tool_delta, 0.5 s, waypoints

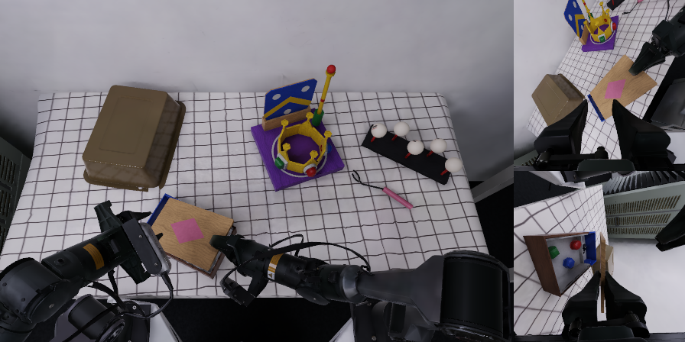R -74 697 148, -84 36 40, -32 -93 17, 5. L -188 597 155, 35 76 55, 48 36 -80, 38. Camera 850, 1 91 41, 100 -1 0

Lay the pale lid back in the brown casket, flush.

R500477495502499499495 L500499499499499500500
